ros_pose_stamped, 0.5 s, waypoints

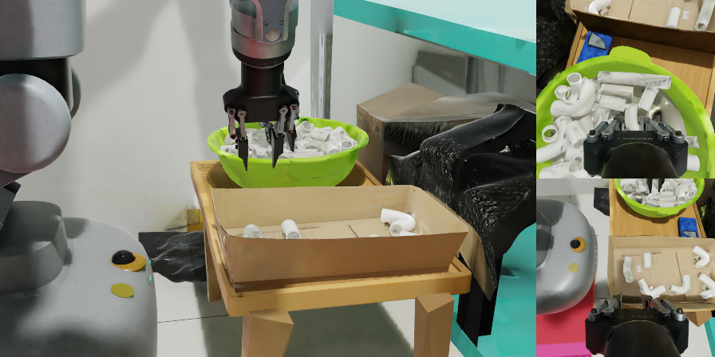R 329 -254 187, 5 40 -91, 100 -3 4, 35. L 439 122 84, 15 -18 -97, -97 -24 -11, 31. Camera 186 -1129 477, 16 93 -33, 98 -17 0
right_pose: {position: {x: 0.3291, y: -0.2537, z: 0.1872}, orientation: {x: -0.700, y: -0.683, z: -0.161, w: 0.130}}
right_gripper: {position: 0.0347}
left_pose: {position: {x: 0.4390, y: 0.1219, z: 0.0838}, orientation: {x: 0.779, y: -0.616, z: 0.114, w: 0.022}}
left_gripper: {position: 0.0307}

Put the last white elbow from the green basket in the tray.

right_pose: {position: {x: 0.3280, y: -0.2678, z: 0.1928}, orientation: {x: -0.702, y: -0.681, z: -0.162, w: 0.130}}
right_gripper: {position: 0.0356}
left_pose: {position: {x: 0.4398, y: 0.1198, z: 0.0820}, orientation: {x: 0.778, y: -0.617, z: 0.115, w: 0.023}}
left_gripper: {position: 0.0309}
